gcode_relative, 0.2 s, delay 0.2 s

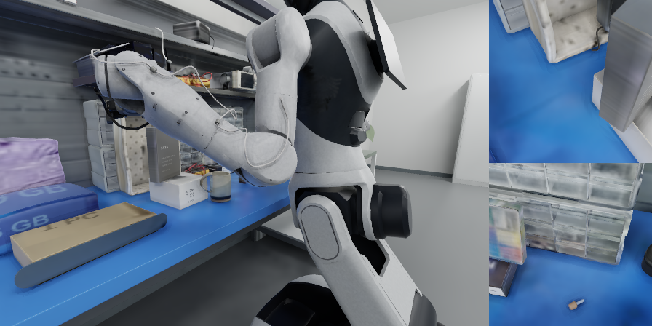R 456 -350 421, 94 24 -25, 25 -97 1, 120. L 359 438 310, 89 -38 -26, -40 -92 0, 120. Camera -326 724 298, 66 -73 -19, -74 -67 0

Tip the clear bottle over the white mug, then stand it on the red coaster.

T1 G91 G1 X-14.1 Y3.5 Z-14.5 A-1.6 B3.8 C4.2 S120.2
